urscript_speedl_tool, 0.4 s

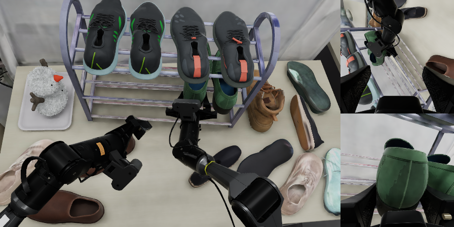R 149 818 468, 18 18 97, 96 -23 -14, 70. L -34 674 253, 55 68 49, -56 73 -39, 100. Camera 1046, 8 90 44, 100 -9 0

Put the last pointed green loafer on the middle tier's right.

speedl(in_tool([0.004, 0.002, 0.000, 0.00, -0.01, 0.00]), a=5) # right
rq_move(20) # right
speedl(in_tool([0.000, 0.000, 0.000, 0.00, 0.00, 0.00]), a=5) # left
rq_move(0) # left
